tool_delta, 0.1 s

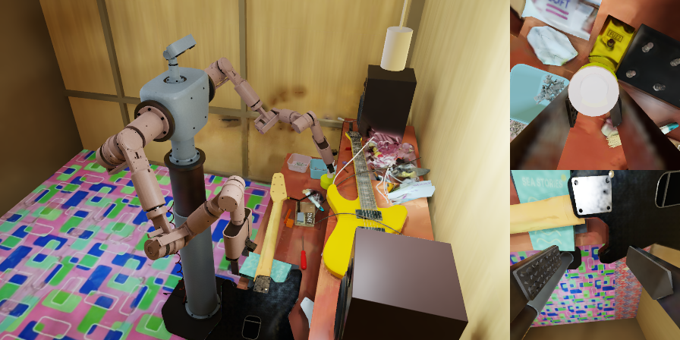R -50 998 896, 3 100 -3, -34 -2 -94, 82. L 379 1065 1568, 38 92 7, 17 0 -99, 27. Camera 1170, 0 56 83, 100 0 0

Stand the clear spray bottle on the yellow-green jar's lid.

L498499502500499500495
